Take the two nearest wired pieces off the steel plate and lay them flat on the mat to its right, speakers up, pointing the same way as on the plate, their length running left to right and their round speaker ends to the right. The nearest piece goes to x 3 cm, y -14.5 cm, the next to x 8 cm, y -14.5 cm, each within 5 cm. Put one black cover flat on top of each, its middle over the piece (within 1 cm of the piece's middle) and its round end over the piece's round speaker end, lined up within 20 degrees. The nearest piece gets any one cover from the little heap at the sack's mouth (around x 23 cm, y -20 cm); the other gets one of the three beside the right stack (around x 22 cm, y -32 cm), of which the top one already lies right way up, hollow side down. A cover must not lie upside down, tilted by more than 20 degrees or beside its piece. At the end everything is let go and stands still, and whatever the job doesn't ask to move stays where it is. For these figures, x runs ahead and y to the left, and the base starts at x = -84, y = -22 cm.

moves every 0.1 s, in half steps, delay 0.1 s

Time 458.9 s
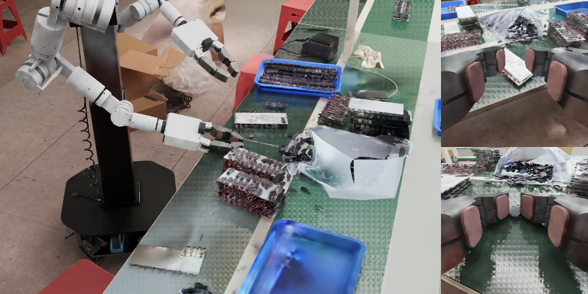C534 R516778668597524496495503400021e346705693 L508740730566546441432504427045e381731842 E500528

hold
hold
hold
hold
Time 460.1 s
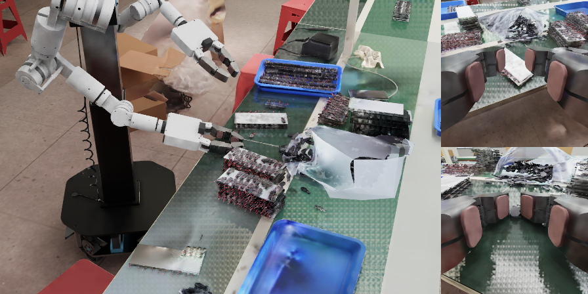C534 R516778668597524496495503400021e346705693 L508740730566546441432504427046e381731842 E500528

hold
hold
hold
hold
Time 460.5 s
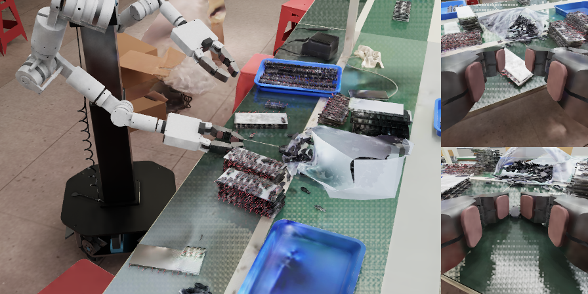C534 R516778668597524496495503400021e346705693 L508740730566546441432504427045e381731842 E500528

hold
hold
hold
hold
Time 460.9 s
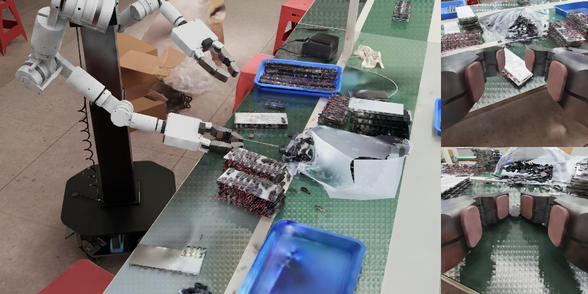C534 R516778668597524496495503400021e346705693 L508740730566546441432504427046e381731842 E500528

hold
hold
hold
hold
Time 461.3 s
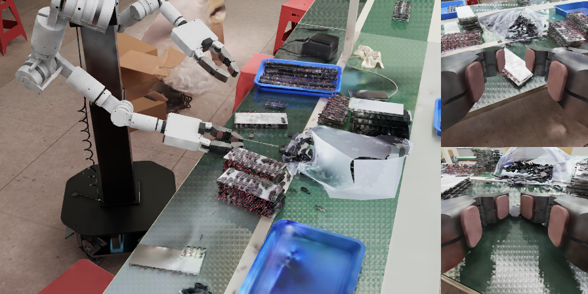C534 R516778668597524496495503400021e346705693 L508740730566546441432504427047e381731842 E500528

hold
hold
hold
hold
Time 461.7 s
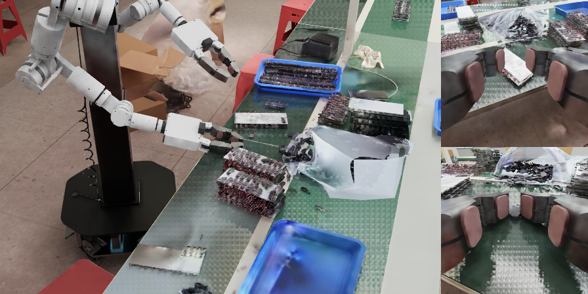C534 R516778668597524496495503400021e346705693 L508740730566546441432504427046e381731842 E500528

hold
hold
hold
hold
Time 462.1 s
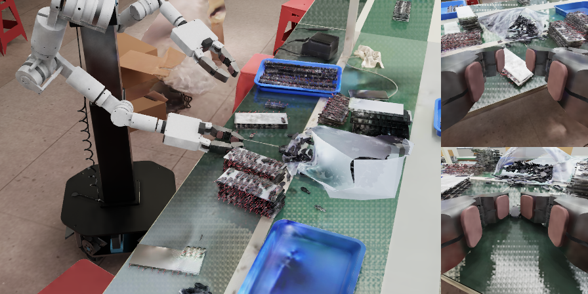C534 R516778668597524496495503400021e346705693 L508740730566546441432504427047e381731842 E500528

hold
hold
hold
hold
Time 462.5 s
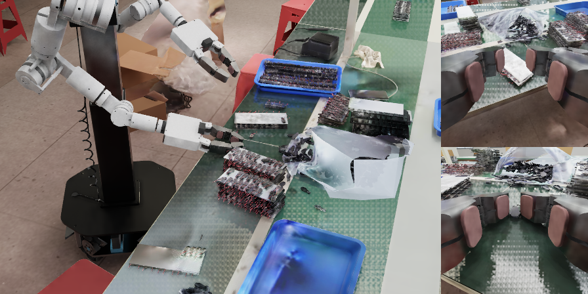C534 R516778668597524496495503400021e346705693 L508740730566546441432504427048e381731842 E500528

hold
hold
hold
hold
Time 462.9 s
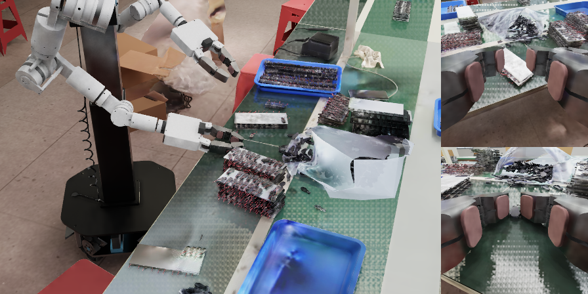C534 R516778668597524496495503400021e346705693 L508740730566546441432504427048e381731842 E500528

hold
hold
hold
hold
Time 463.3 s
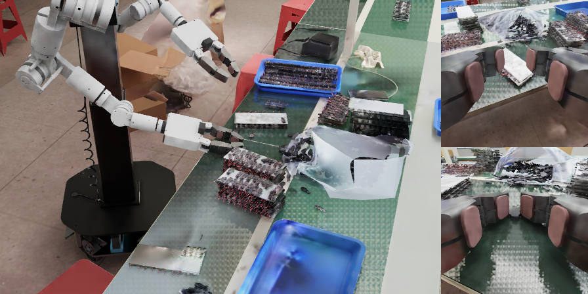C534 R516778668597524496495503400021e346705693 L508740730566546441432504427048e381731842 E500528

hold
hold
hold
hold
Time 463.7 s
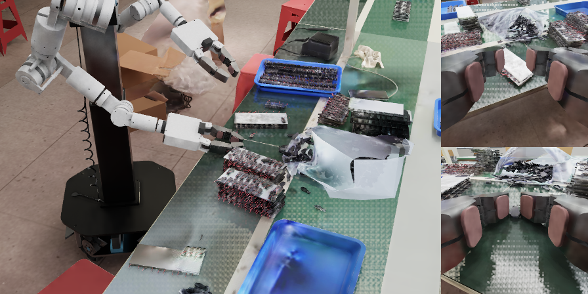C534 R516778668597524496495503400021e346705693 L508740730566546441432504427047e381731842 E500528

hold
hold
hold
hold
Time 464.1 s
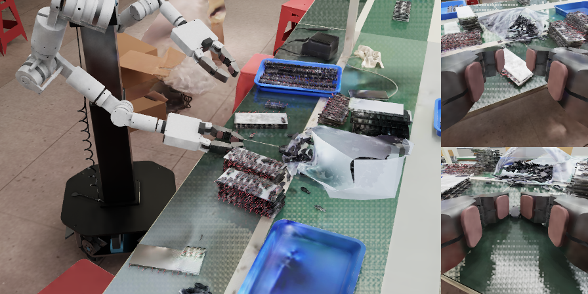C534 R516778668597524496495503400021e346705693 L508740730566546441432504427047e381731842 E500528

hold
hold
hold
hold
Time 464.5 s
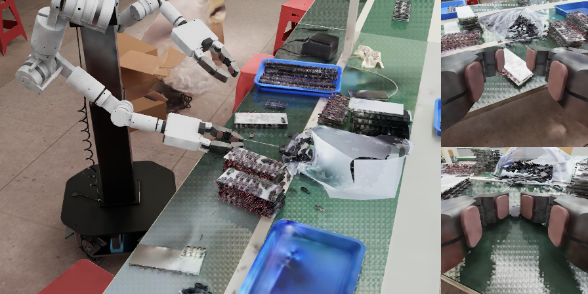C534 R516778668597524496495503400021e346705693 L508740730566546441432504427048e381731842 E500528

hold
hold
hold
hold
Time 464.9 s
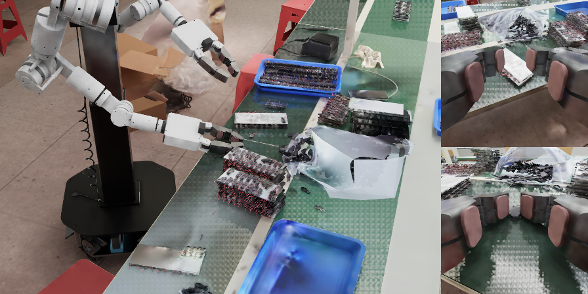C534 R516778668597524496495503400021e346705693 L508740730566546441432504427047e381731842 E500528

hold
hold
hold
hold
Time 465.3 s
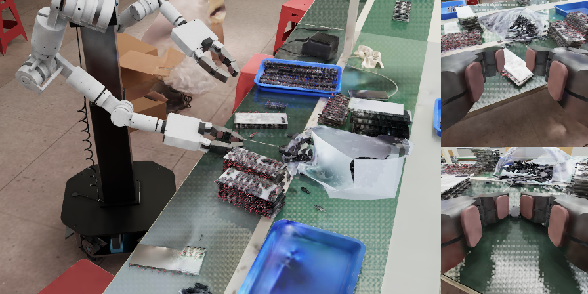C534 R516778668597524496495503400021e346705693 L508740730566546441432504427046e381731842 E500528

hold
hold
hold
hold
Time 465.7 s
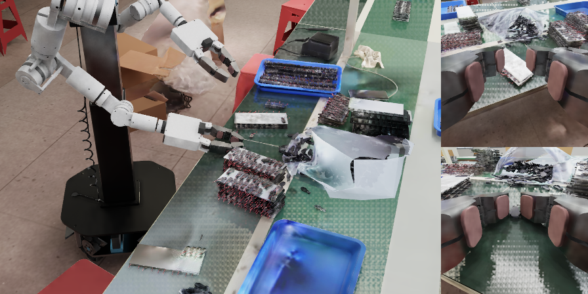C534 R516778668597524496495503400021e346705693 L508740730566546441432504427046e381731842 E500528

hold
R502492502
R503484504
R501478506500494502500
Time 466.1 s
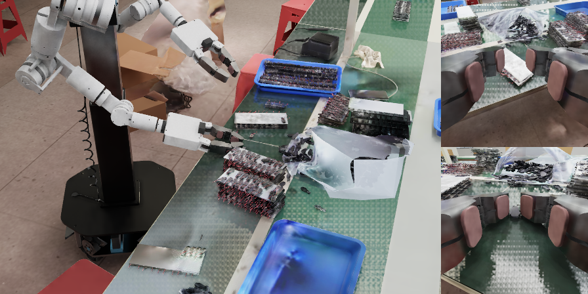C534 R516777668597525496494504400021e345705692 L508740730566546441432504427046e381731842 E500528

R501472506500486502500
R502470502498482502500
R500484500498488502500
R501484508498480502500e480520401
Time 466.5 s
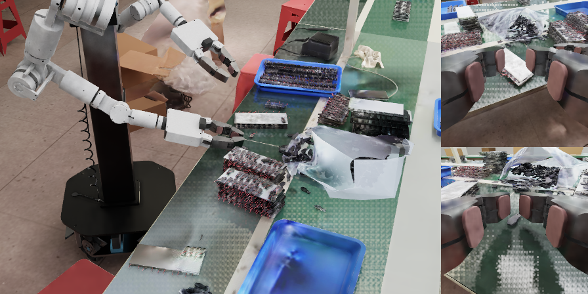C534 R517772669596526504503504400021e340707679 L508740730566546441432504427046e381731842 E500528

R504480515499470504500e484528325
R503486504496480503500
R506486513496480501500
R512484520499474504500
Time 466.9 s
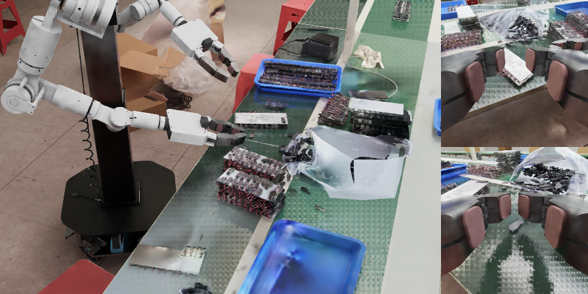C534 R518770672594529519518505402021e338711653 L508740730566546441432504427045e381731842 E500528

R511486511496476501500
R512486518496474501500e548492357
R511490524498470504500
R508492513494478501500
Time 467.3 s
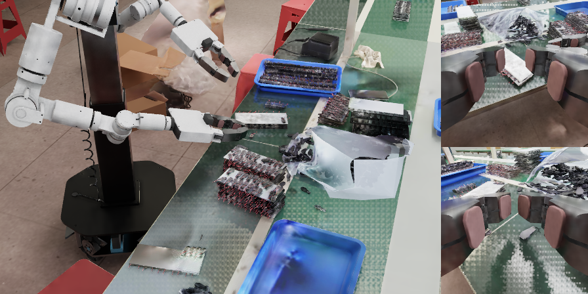C534 R520767676588531535535506407021e345711623 L508740730566546441432504427045e381731842 E500528

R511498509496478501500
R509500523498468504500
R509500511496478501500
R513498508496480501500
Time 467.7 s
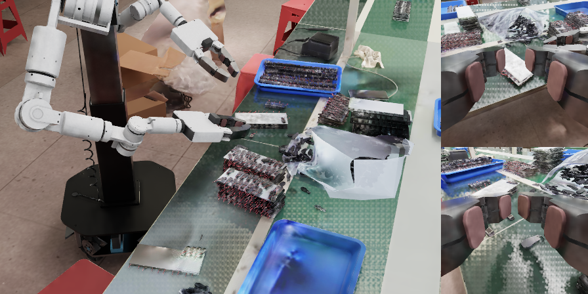C534 R522766679580533550552504415021e360706600 L508740730566546441432504426045e381731842 E500528

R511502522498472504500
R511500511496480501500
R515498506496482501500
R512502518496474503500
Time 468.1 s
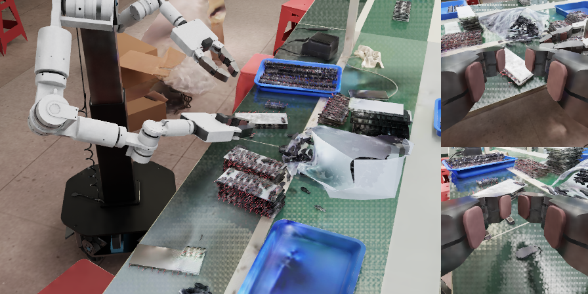C534 R523767683570536562565505424021e373703589 L508740730566546441432504426045e381731842 E500528

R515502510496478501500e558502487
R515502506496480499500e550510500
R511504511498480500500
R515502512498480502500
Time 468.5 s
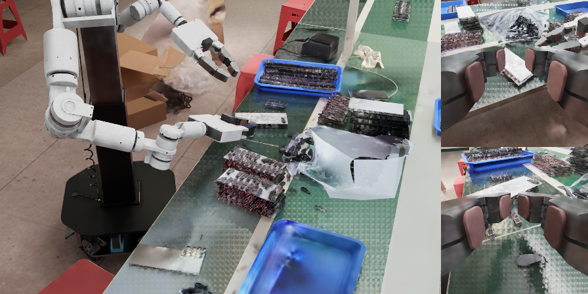C534 R525768687558539572577504436021e385703586 L508740730566546441432504426046e381731842 E500528

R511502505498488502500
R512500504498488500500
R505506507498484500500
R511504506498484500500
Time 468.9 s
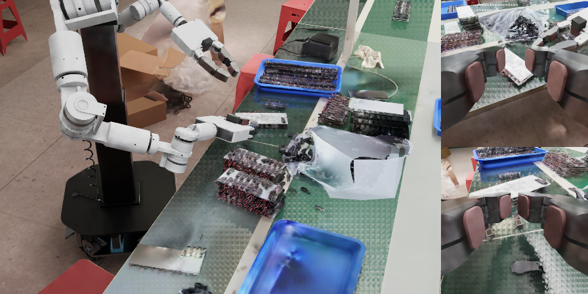C534 R526769688549541577584504445021e395704586 L508740730566546441432504426046e381731842 E500528

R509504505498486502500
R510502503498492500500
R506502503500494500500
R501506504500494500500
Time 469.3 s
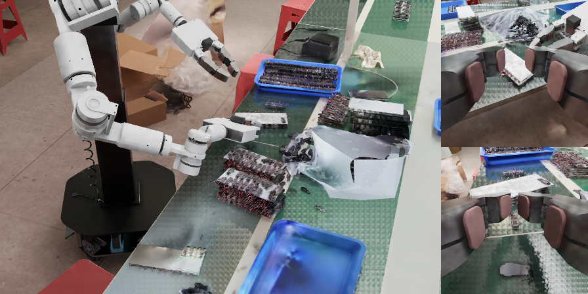C534 R527770689542542581588504453021e403705588 L508740731567546441432504426046e381731842 E500528

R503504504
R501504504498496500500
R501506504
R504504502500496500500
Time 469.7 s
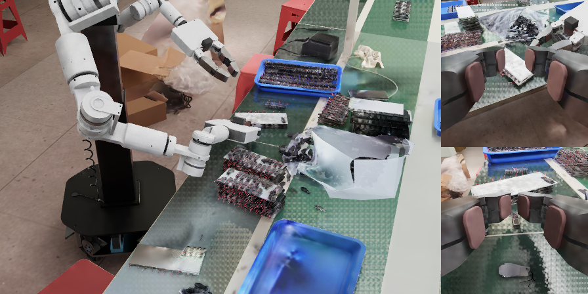C534 R527771690539543582589503455021e406706589 L508740730566546441432504426046e381731842 E500528

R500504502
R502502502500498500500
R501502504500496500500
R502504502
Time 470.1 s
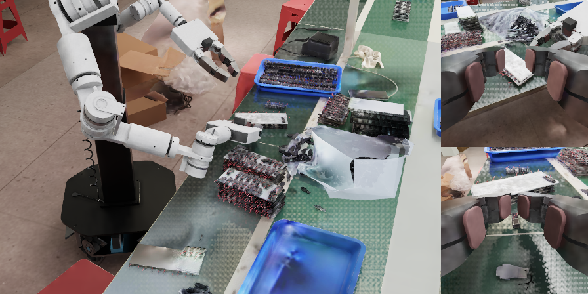C534 R528772690537543583590504458021e409706590 L508740730566546441432504426047e381731842 E500528

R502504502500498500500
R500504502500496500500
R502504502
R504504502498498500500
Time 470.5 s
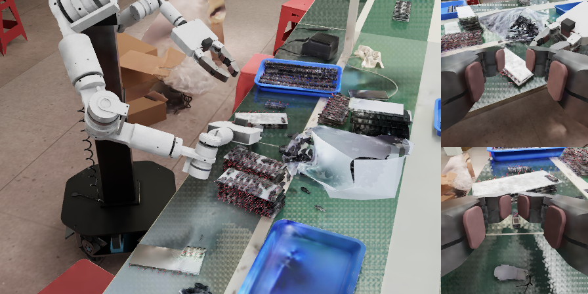C534 R528773690535543583591504460021e411707591 L508740731566546441432504426046e381731842 E500528

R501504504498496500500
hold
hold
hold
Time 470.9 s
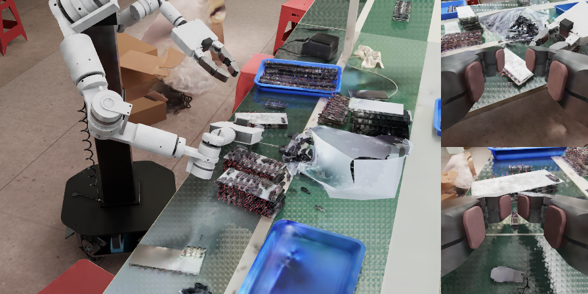C534 R528774691534543584592503461021e413707592 L508740731567546441432504426047e381731842 E500528

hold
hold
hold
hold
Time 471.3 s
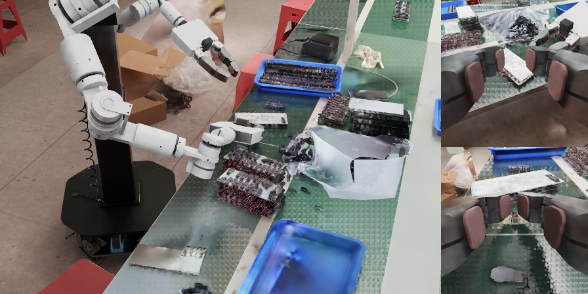C534 R528774691534543584592503461021e413707592 L508740731567546441432504426047e381731842 E500528

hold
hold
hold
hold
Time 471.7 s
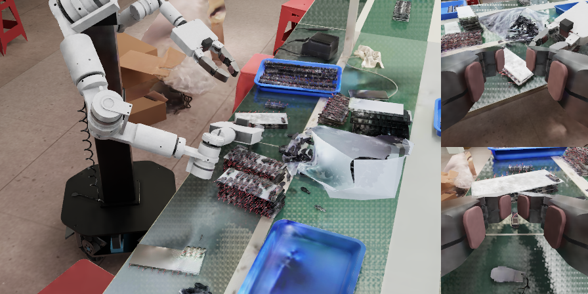C534 R528774691534543584592503461021e413707592 L508740731567546441432504426048e381731842 E500528

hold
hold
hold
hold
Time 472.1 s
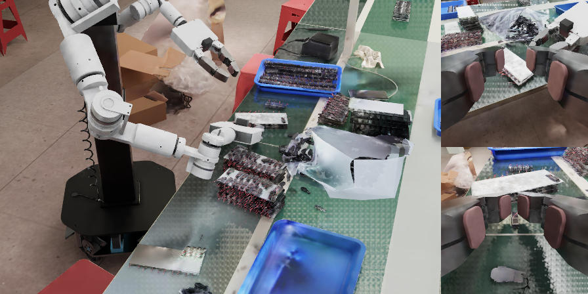C534 R528774691534543584592503461021e413707592 L508740731567546441432504426048e381731842 E500528

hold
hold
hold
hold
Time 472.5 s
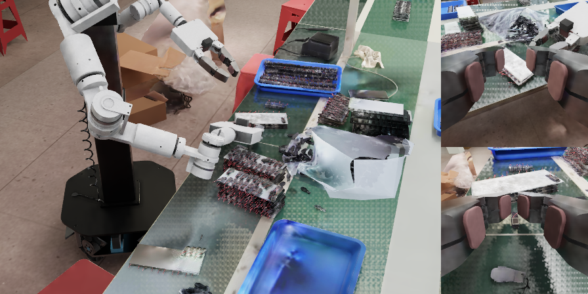C534 R528774691534543584592503461021e413707592 L508740731567546441432504426047e381731842 E500528

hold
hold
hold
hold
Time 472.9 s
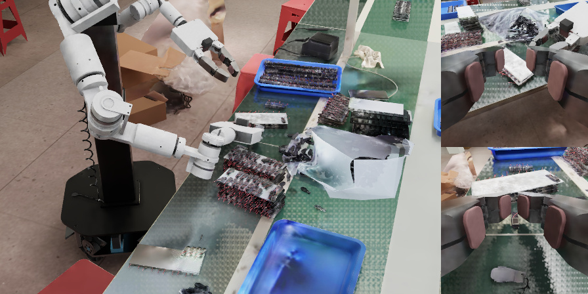C534 R528774691534543584592503461021e413707592 L508740731567546441432504426047e381731842 E500528

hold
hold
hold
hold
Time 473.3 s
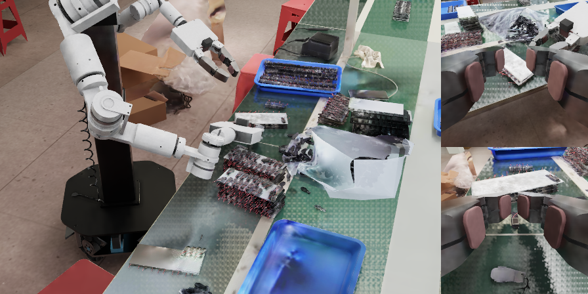C534 R528774691534543584592503461021e413707592 L508740731567546441432504426047e381731842 E500528

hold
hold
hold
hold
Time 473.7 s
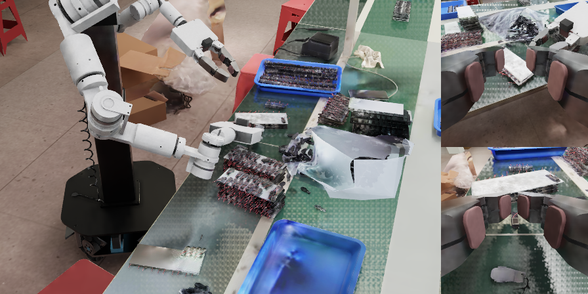C534 R528774691534543584592503461021e413707592 L508740731567546441432504426048e381731842 E500528

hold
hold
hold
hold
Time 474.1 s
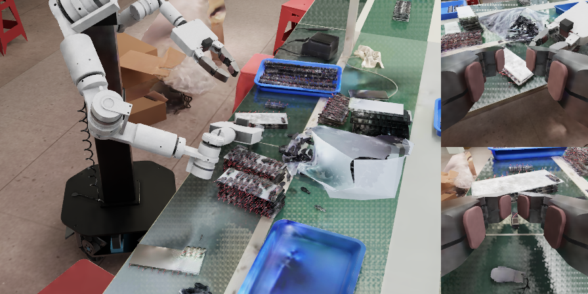C534 R528774691534543584592503461021e413707592 L508740731567546441432504426046e381731842 E500528

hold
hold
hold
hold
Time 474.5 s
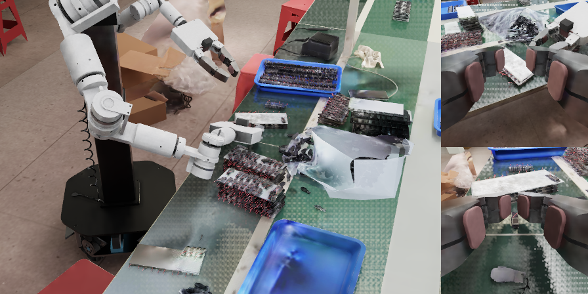C534 R528774691534543584592503461021e413707592 L508740731567546441432504426048e381731842 E500528

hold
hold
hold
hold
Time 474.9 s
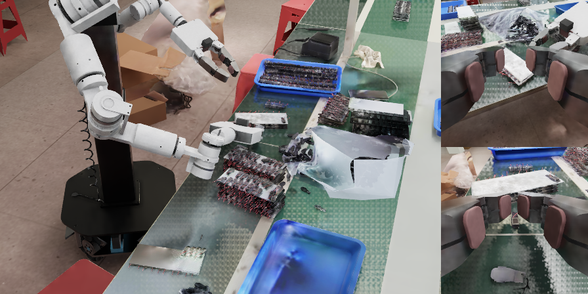C534 R528774691534543584592503461021e413707592 L508740731567546441432504426046e381731842 E500528

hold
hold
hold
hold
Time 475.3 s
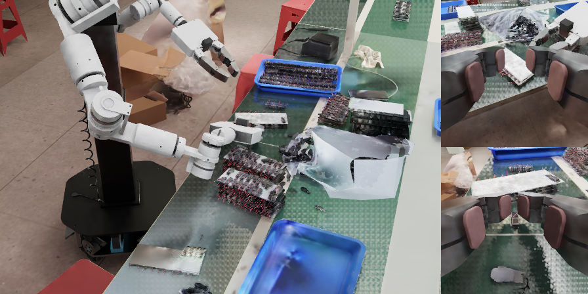C534 R528774691534543584592503461021e413707592 L508740731567546441432504426047e381731842 E500528

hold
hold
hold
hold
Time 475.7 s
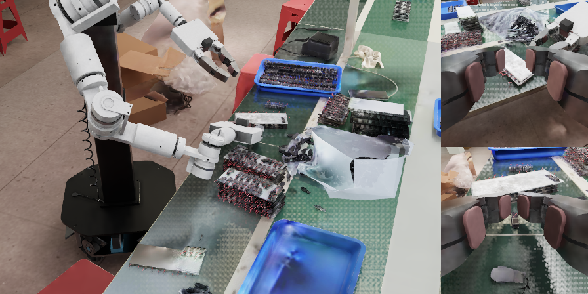C534 R528774691534543584592503461021e413707592 L508740731567546441432504426045e381731842 E500528

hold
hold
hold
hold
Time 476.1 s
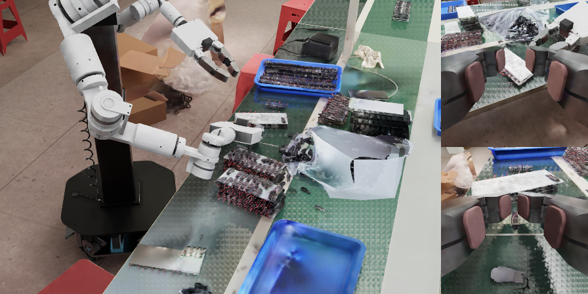C534 R528774691534543584592503461021e413707592 L508740731567546441432504426045e381731842 E500528

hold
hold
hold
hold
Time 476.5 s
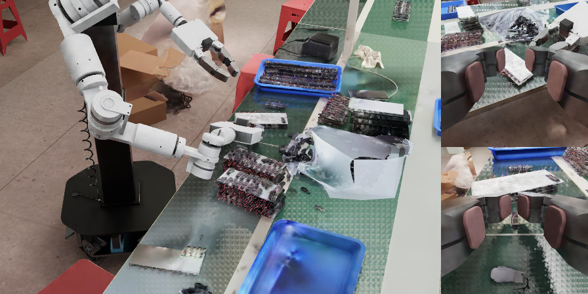C534 R528774691534543584592503461021e413707592 L508740731567546441432504426045e381731842 E500528

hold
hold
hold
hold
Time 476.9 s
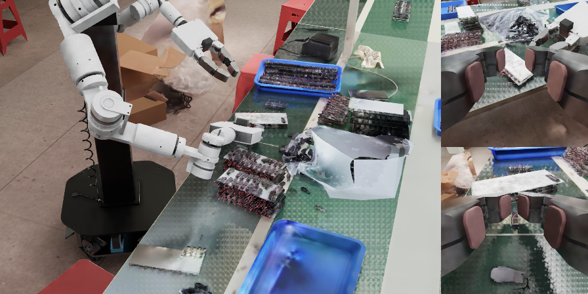C534 R528774691534543584592503461021e413707592 L508740731567546441432504426045e381731842 E500528

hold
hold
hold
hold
